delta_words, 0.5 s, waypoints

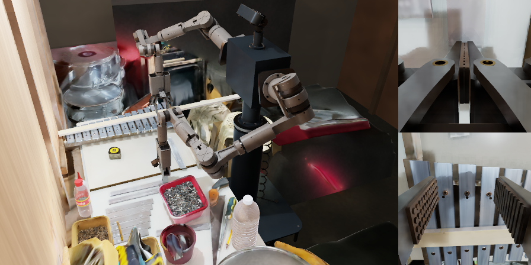R -189 941 1581, 0 100 1, -94 1 -34, 49. L -151 1082 1216, 0 100 0, -33 0 94, 0. Camera 1103, 0 56 83, 100 0 0

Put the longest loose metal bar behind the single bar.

R right 2 down 1 near 3 tipaway 0 open 1 L left 8 up 12 near 2 tipaway 0 open 45
